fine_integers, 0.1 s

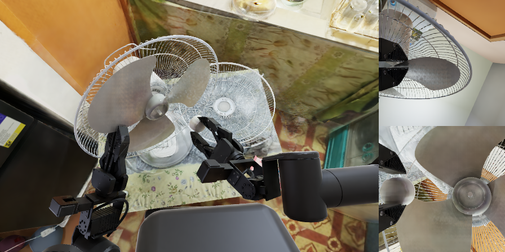R 366 -4 312, 72 55 -42, 66 -38 65, 47. L 313 197 406, 88 -22 42, -41 -81 42, 11. Camera 143 21 898, 35 1 -94, 2 -100 0
36606,-369,31248,19369,17067,16469,4687,31323,19712,40597,14169,1674,20909,1088

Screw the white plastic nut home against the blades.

36070,838,32120,19186,16852,16974,3244,31332,19701,40615,14150,1666,20901,0
